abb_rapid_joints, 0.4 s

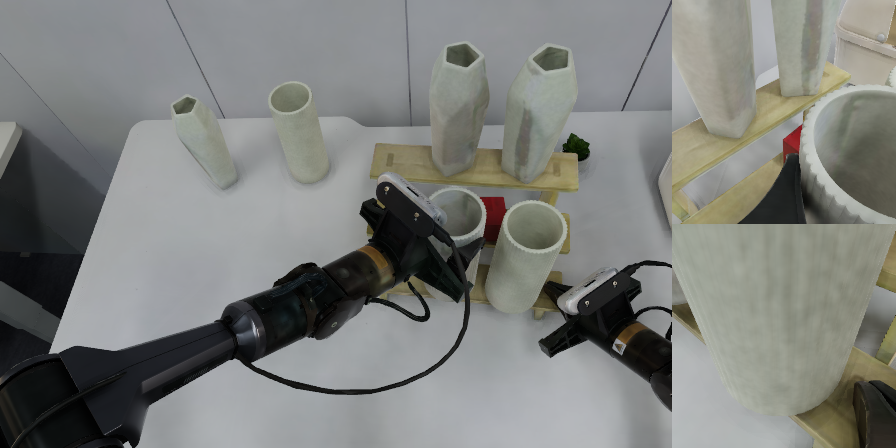R joints 2 116 -22 -32 -61 -5, 344 -190 65, 71 51 -49, 60 -80 2, 0. L joints -44 96 -56 2 -11 -1, 348 -33 256, 65 -64 -42, -70 -71 0, 74. Camera 5 -2 862, 49 17 -86, 8 -99 -14
T_ROB_R: MoveAbsJ [1.9,116.1,-22.3,-32.1,-61.4,-4.9], vmax, fine, tool0;
T_ROB_R: g_MoveTo 0.0;
T_ROB_L: MoveAbsJ [-44.3,95.5,-55.9,2.1,-10.8,-0.5], vmax, fine, tool0;
T_ROB_L: g_MoveTo 74.1;

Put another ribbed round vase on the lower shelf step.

T_ROB_R: MoveAbsJ [1.5,118.0,-21.8,-31.3,-57.7,-5.1], vmax, fine, tool0;
T_ROB_L: MoveAbsJ [-44.7,97.1,-56.3,0.5,-11.9,1.0], vmax, fine, tool0;
T_ROB_L: g_MoveTo 32.9;
